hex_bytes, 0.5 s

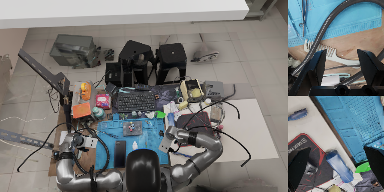R 125 929 177, 0 100 -1, -88 1 47, 81. L -327 923 140, 17 99 -3, -14 -1 -99, 47. Camera 1045, -1 90 44, 100 2 0

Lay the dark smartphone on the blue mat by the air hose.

done
